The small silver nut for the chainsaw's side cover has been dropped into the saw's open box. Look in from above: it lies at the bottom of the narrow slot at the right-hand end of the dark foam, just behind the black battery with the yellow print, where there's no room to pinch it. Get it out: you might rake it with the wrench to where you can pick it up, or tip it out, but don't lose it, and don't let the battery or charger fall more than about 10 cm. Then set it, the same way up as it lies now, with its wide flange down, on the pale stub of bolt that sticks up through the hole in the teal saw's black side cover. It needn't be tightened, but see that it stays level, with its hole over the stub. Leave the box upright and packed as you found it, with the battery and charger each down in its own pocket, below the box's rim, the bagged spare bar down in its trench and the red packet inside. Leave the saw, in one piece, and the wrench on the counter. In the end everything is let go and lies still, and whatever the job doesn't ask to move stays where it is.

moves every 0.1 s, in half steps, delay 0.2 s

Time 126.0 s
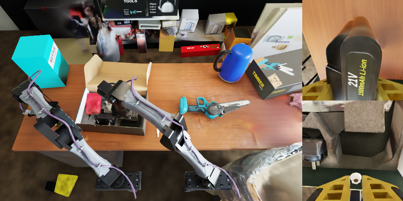C560 R461695341493600507600507494009 L374704340500600492506508599034

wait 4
R501530508503502494500
R503558516505504486500
R501586516503504484500
R499606516503504484500
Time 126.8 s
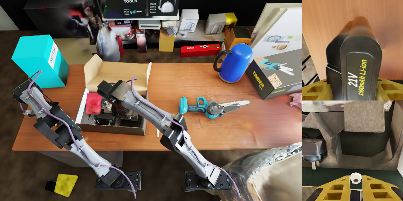C560 R462695341494600507600507494009 L374704340500600491506509599034

R499608516501504484500
R497610516503504490500
R495608516505504494500
R499606514503504492500
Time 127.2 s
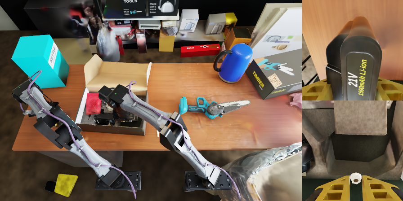C560 R462704340498600505600502494009 L374704340500600491506509599034

R495584516508504497500
R490568519508502499500
R497572514506504496500
R499556514506504496500
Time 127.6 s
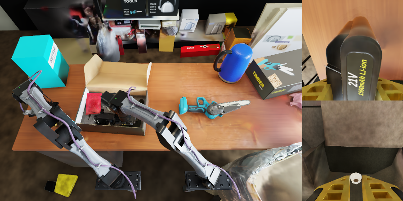C560 R462716340500600504600500494009 L374704340500600491506509599034

R503560510505504494500
R509564507503504492500
R511564507503504492500
R509556507503502492500
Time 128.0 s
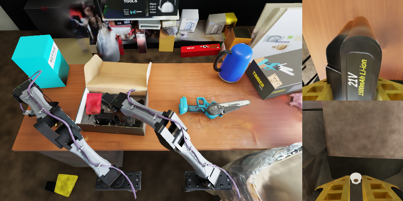C560 R461719341498600506600502494009 L374704340500600491506509599034

R509552507503502492500
R509550507503504492500
R512550505503504490514
R514548503501504490511
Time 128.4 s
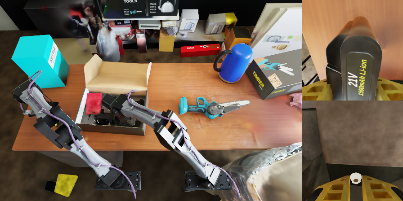C560 R460721342497600506600503494009 L374704340500600491506509599034

R514546503501504490506
R512544503501502490500
R512544505501504490500
R512544503501504490500
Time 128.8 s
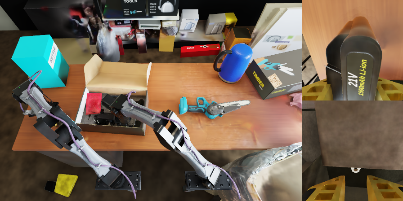C560 R460722342497600506600503494021 L374704340500600491506509599034

R512546503501502490500
R510542501501502492500
R506532502
R502518502
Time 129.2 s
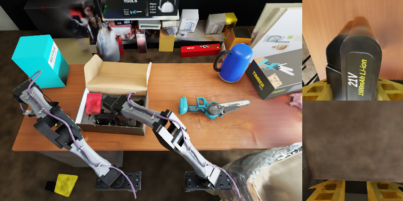C560 R462725342500600507600501493021 L374704340500600491506509599034

R502516502
R504514500
R502514500
R504514502
R504514500
R504514500
R504514500
R504514500
R502510500
R502504500
R502504500500500498495
R500504502500500498495
R500504502500500498494
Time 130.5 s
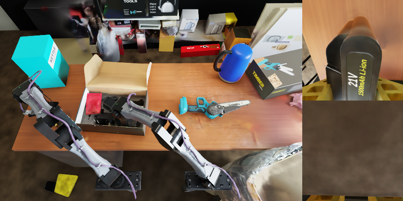C560 R462727342501600507600499493019 L374704340500600491506509599034

R502504502500500498494
R504504502500500496495
R506504502498502496495
R506504502498502496495
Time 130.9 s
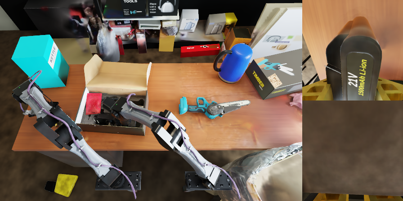C560 R461727342500600508600501493011 L374704340500600491506509599034

R506504502498502496495
R506506500
R508506497
R506504498
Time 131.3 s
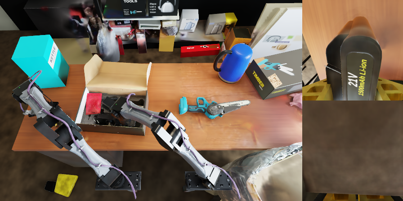C560 R461727342500600508600501493000 L374704340500600491506509599034

R506504498
R506494498
R506484498
R506460496
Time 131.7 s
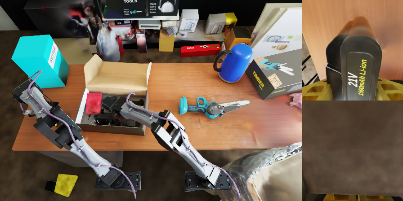C560 R461727342500600508600500493000 L374704340500600491506509599034

R502434498
R496402502
R494382504502500506500
R498376500504500506500
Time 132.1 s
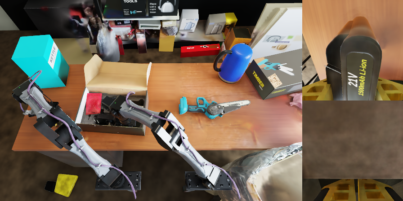C560 R462723341504600506600497493000 L374704340500600491506509599034

R505382494504498506500
R513398489507498509500
R513410491509500513500
R509430493507500513500
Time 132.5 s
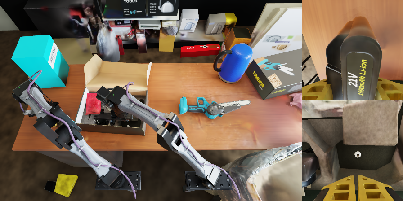C560 R460705343499600509600502493000 L374704340500600491506509599034

R502426498509500517500
R498428500511500517500
R498434498509500515500
R498440500509500515500
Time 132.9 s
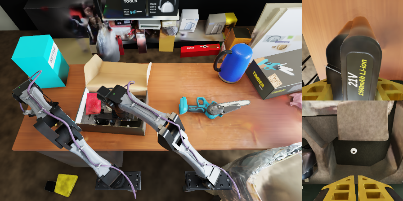C560 R461703342500600509600500493000 L374704340500600491506509599034

R498440500509500515500
R498444500509498515500
R492452503509498515500
R490470505507500511500
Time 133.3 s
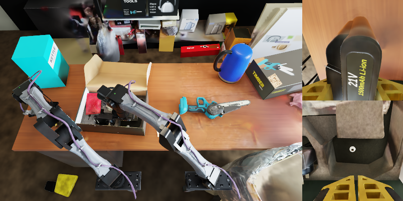C560 R462700341499600510600502493000 L374704340500600491506509599034

R489490507502498506500
R490504505
R492506503
R492508503
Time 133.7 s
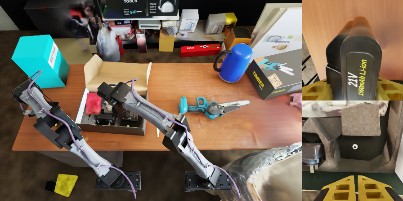C560 R462694341494599513600507493000 L374704340500600491506509599034

R494512502
R494512502
R496514500
R500518498
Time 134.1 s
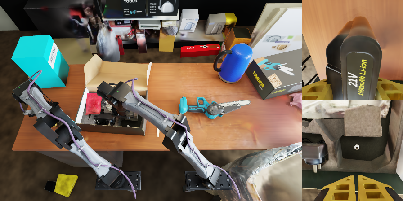C560 R462693342493599514599508493000 L374704340500600491506509599034

R502516498
R502508496
R502504496
R502504496
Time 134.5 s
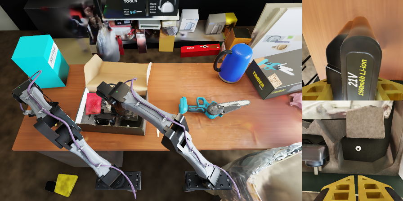C560 R461694342493599514599508493000 L374704340500600491506509599034

R502504498
R502504498
R502504498
R502504498
R500534496495500492514
R498564494491500487514
R498588494489502485525
R500592496491502487516
R500574496493502493508
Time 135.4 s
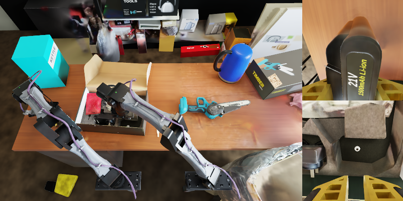C560 R461699342496599511600504493017 L374704340500600491506509599034

R492540501
R488528503
R488528503
R494530500
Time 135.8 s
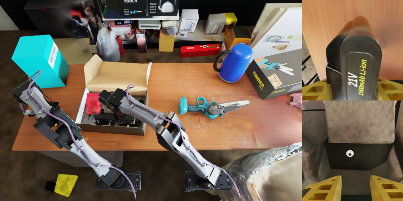C560 R462711341503600506600497493028 L374704340500600491506509599034

R492520501
R490514503504502504500
R490504503504502506500
R490502503504502506500
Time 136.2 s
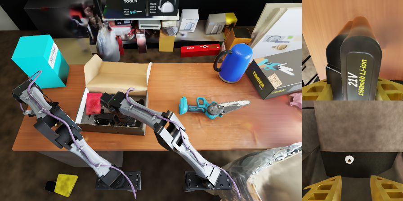C560 R462717341504600505600496493028 L374704340500600491506509599034

R494508500
R494506500
R492498501
R492492501
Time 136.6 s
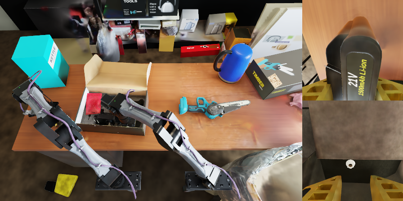C560 R462720341503600506600497493028 L374704340500600491506509599034

R492488501
R494488498
R496488498
R496488498
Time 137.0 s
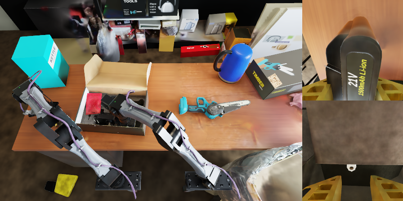C560 R462721341503600506600498493028 L374704340500600491506509599034

R498486498
R498486498
R498486500
R498484502
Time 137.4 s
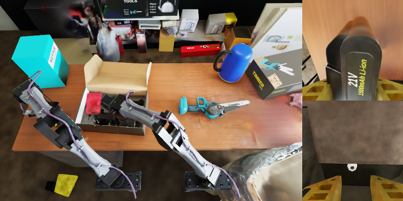C560 R462722341503600506600498493028 L374704340500600491506509599034

R498484504
R498484504
R498484504
R498486504
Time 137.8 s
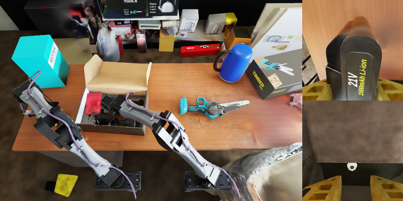C560 R462722341503600506600498493028 L374704340500600491506509599034

R498488502
R500492502
hold
hold
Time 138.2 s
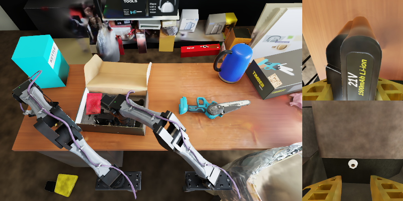C560 R461720341502600507600499493028 L374704340500600491506509599034

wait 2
R498506502
R494512504500500496500
R494514504
R495520506
R502536502497498492500
R506544502497498492500
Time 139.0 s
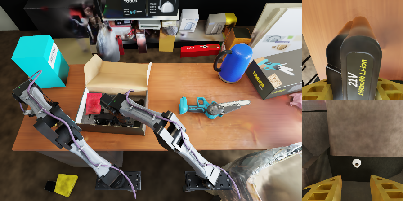C560 R460718342499600508600501493028 L374704340500600491506509599034

R506550502497498492500
R506556502497498492500
R506556502495498490500
R500500500500500500500
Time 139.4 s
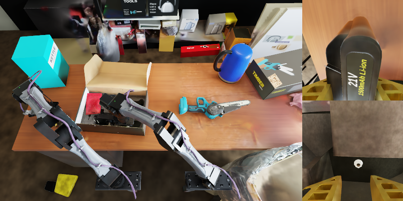C560 R460718342499600509600502493028 L374704340500600491506509599034

hold
R500500500
hold
R502504504496500496500
R506504503489498493500
R506510503491498493500
R508534497489498491500
R519560488485498485500
R500500500500500500500
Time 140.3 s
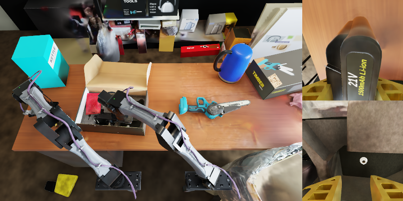C560 R458713343496599511600505493028 L374704340500600491506509599034

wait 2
R502504502
R512510497491500493500
R519516490487498485500
R521518490485498485500
R519538490485498485500
R521564488483498483500
R519574490485498483500
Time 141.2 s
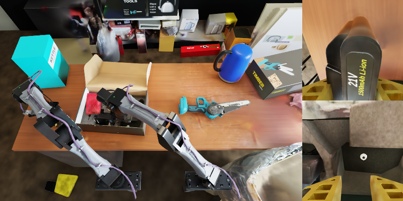C560 R458708343495599511600506493028 L374704340500600491506509599034

R517572491485498485500
R515576491487498485500
R513576493487498487500
R510576495489498489500
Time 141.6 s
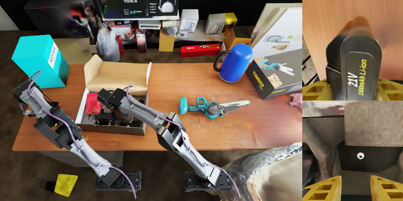C560 R459709342497599510600504493028 L374704340500600491506509599034

R506568498489498491500
R504562500489498493500
R504556500491498493500
R504556500491498493500
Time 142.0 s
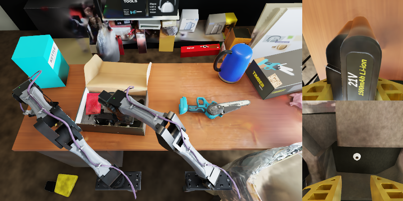C560 R460712342499600508600501493028 L374704340500600491506509599034

R506556500489498493500
R506556500489498491500
R506552498491498493500
R506538498494498495500
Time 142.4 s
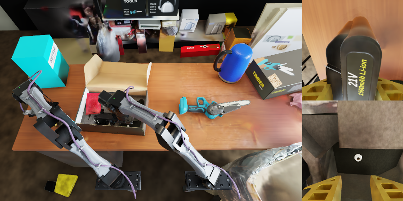C560 R460714342499600508600501493028 L374704340500600491506509599034

R502512498
R496496500
R498494502
R498494502
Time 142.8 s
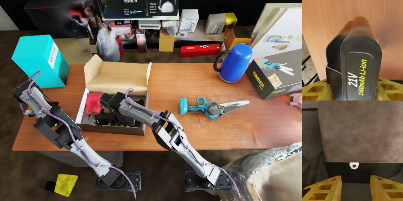C560 R461720342503600504600498493028 L374704340500600491506509599034

R498494502
R498494502
R498494502
R498494500
R498494500
R498494500
R498494500
R498494500
R498496500
R500496500
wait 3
R500506500
R500516498
R500526498
R502534498
R500528498
R500524498
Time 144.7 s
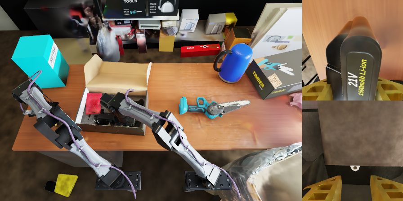C560 R461721342502600504600498494028 L374704340500600491506509599034

R500524498
R502526498
R500524498
R500524498
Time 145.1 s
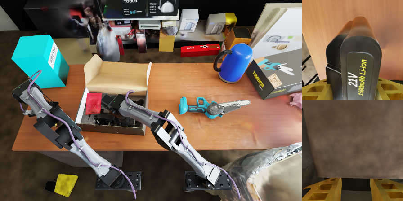C560 R461724342502600504600498494028 L374704340500600491506509599034

R500524498
R500524498
R500520498
R500516498
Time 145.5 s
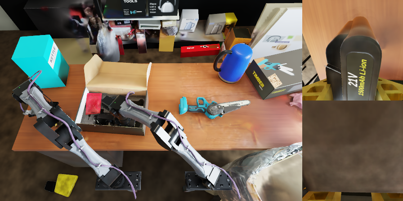C560 R461726342502600504600498494028 L374704340500600491506509599034

R502516498
R502516498
R502512498
R500506500
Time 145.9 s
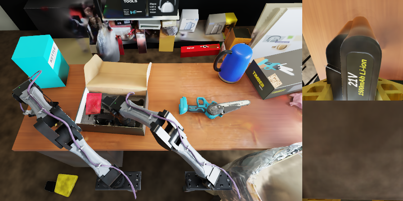C560 R461727341502600504600498494028 L374704340500600491506509599034

R502506498
R502506498
R502504498
R502502496
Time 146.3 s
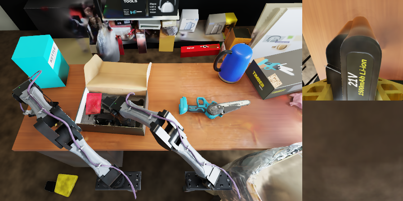C560 R461728342502600505600498494028 L374704340500600491506509599034

R502502496
R502500494500500498500
R502498494504500498500
R502500494504500498495
R502502496502500500495
R504500498502502498494
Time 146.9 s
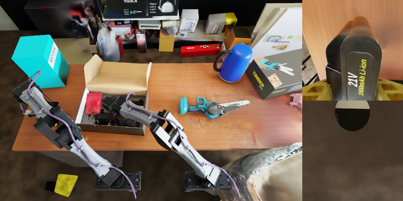C560 R461728342502600506600498494028 L374704340500600491506509599034

R506500498502502498494
R506500498502502496494
R506500498502502496494
R506500498502500496494
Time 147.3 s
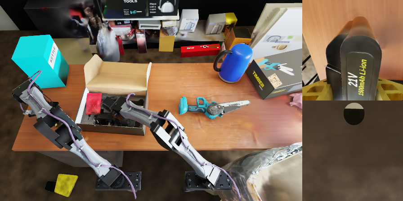C560 R460728342501600506600500494020 L374704340500600491506509599034

R506500498502500496494
R506500498500500496495
R506500498500500496495
R506500498500500496495
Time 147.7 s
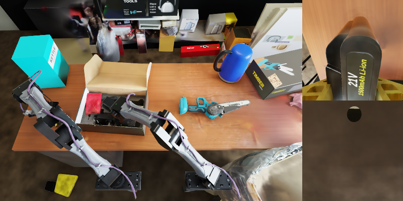C560 R461728342501600506600500493012 L374704340500600491506509599034

R506500498500500496495
R504500498500500496507
R504492500
R504482500
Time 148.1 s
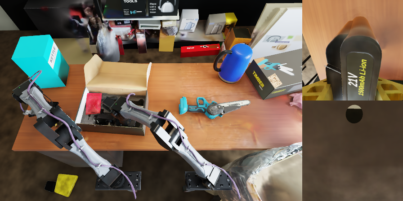C560 R461728342501600506600500493011 L374704340500600491506509599034

R504458500
R502434502
R498404504
R502390502
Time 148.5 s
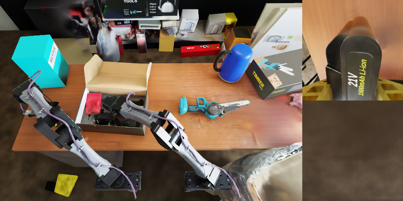C560 R461726342502600506600498493011 L374704340500600491506509599034

R508386497502500500500
R515394491502500500500
R521416486502500500500
R519422488504500502500
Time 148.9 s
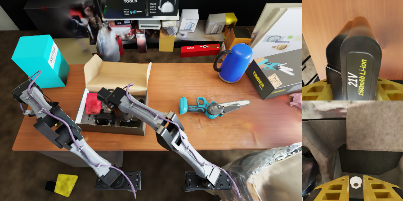C560 R458708344496600509600504493011 L374704340500600491506509599034

R513442493504500504500
R506446498506500505500
R504452500507500507500
R502452500509500507500
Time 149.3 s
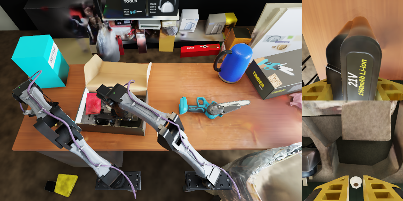C560 R460703342498600508600502493011 L374704340500600491506509599034

R500452500509500507500
R500452500509500507500
R500456500507500507500
R500464502506500505500
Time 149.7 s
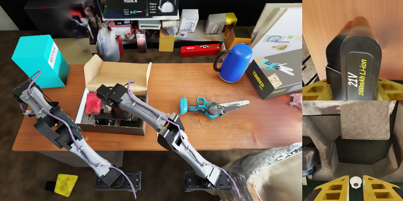C560 R461702342498600508600502493011 L374704340500600491506509599034

R500476504504502504500
R500492504
R500504502
R500508500
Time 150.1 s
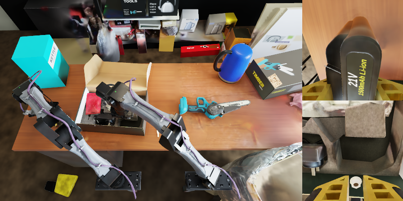C560 R461696342495599511600506493011 L374704340500600491506509599034

R500510500
R498510502
R498510502
R498510502
R498512500
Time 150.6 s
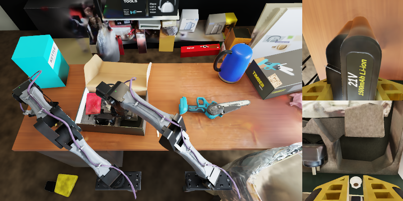C560 R461695342495599512600506493011 L374704340500600491506509599034

R498512500
R498512500
R498510500
R500510500
R500510500
R500510500
R500510500
R500510500
R535498507500508500500 L502472500508500505500
R569484512500518500500 L502444500515502509500
R614458521500534502500 L502402500525502516500
R638410541509548513500 L502360500536502523500
